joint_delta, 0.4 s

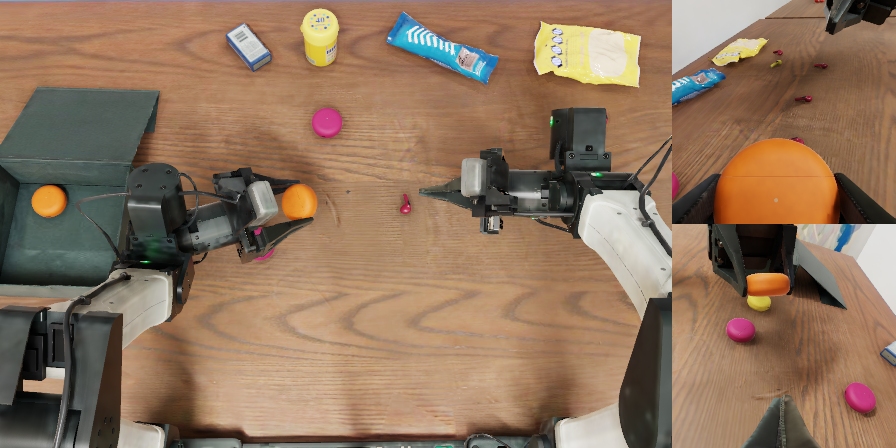R joints -1 95 55 -25 -72 -82, 327 -93 174, 14 95 -28, 95 -6 29, 0. L joints -4 94 30 39 63 28, 323 75 145, 35 -92 -19, -94 -33 -10, 49. Camera 31 31 906, 33 -1 -94, -1 -100 1

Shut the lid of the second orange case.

R497505491504508526500 L690327572123365639489
